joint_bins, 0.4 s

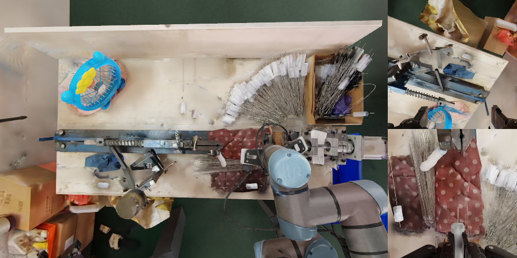R joints 81 -103 121 -109 -95 106, 390 -254 200, -2 -9 -100, 91 -41 2, 12. L joints 72 -126 112 -102 -82 -16, 372 356 416, 45 -1 -89, 0 100 -1, 87. Camera 533 -90 965, 1 4 -100, -34 -94 -5

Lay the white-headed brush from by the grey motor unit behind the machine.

144 176 100 109 141 48 1 128 128 128 128 128 128 254
